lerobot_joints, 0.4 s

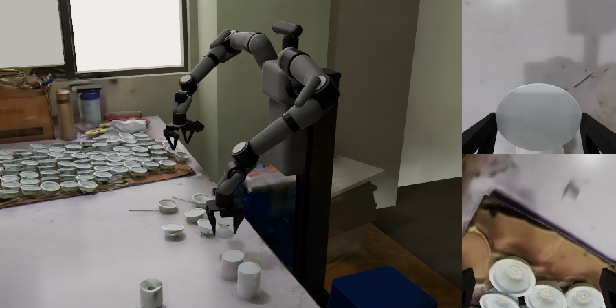R joints -60 82 -76 -119 -22 -7 -60, 329 -275 154, 0 0 -100, 79 61 0, 90. L joints -50 77 -70 -98 -9 4 -53, 371 373 91, 1 -2 -100, -99 15 -1, 60. Camera 845 1693 849, -33 -88 -34, -94 35 0
{"right_j1.pos": -59.8, "right_j2.pos": 82.4, "right_j3.pos": -76.3, "right_j4.pos": -119.1, "right_j5.pos": -22.4, "right_j6.pos": -6.6, "right_j7.pos": -60.1, "right_grip.pos": 100, "left_j1.pos": -49.6, "left_j2.pos": 77.0, "left_j3.pos": -69.6, "left_j4.pos": -98.2, "left_j5.pos": -9.1, "left_j6.pos": 4.0, "left_j7.pos": -53.4, "left_grip.pos": 66}

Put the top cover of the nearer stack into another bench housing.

{"right_j1.pos": -59.8, "right_j2.pos": 82.4, "right_j3.pos": -76.3, "right_j4.pos": -119.1, "right_j5.pos": -22.4, "right_j6.pos": -6.6, "right_j7.pos": -60.1, "right_grip.pos": 100, "left_j1.pos": -51.3, "left_j2.pos": 76.2, "left_j3.pos": -72.8, "left_j4.pos": -105.3, "left_j5.pos": -11.1, "left_j6.pos": 8.8, "left_j7.pos": -52.2, "left_grip.pos": 65}
